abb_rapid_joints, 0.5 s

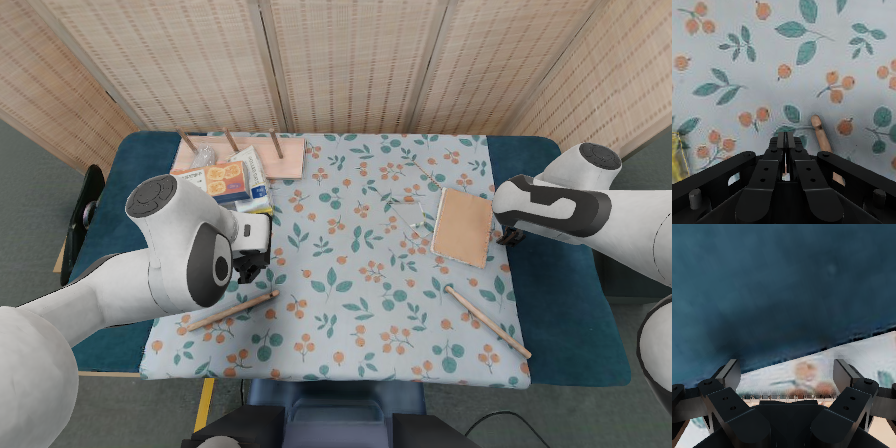R joints -19 35 2 -112 -1 147 45, 587 -436 13, 0 1 -100, -96 29 0, 85. L joints 2 -4 -8 -151 -20 148 52, 429 188 126, 2 -17 -98, -100 -8 -1, 1. Camera 254 3 766, 40 3 -92, 5 -100 -1
T_ROB_R: MoveAbsJ [-19.3,35.2,1.8,-111.7,-1.2,147.0,45.2], vmax, fine, tool0;
T_ROB_R: g_MoveTo 84.6;
T_ROB_L: MoveAbsJ [2.4,-3.8,-8.1,-150.9,-19.9,147.8,51.9], vmax, fine, tool0;
T_ROB_L: g_MoveTo 1.4;

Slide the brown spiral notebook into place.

T_ROB_R: MoveAbsJ [-18.8,36.7,1.3,-109.9,-1.2,146.4,45.2], vmax, fine, tool0;
T_ROB_R: g_MoveTo 84.8;
T_ROB_L: MoveAbsJ [2.0,-1.5,-7.7,-149.4,-20.7,148.0,52.3], vmax, fine, tool0;
T_ROB_L: g_MoveTo 0.0;
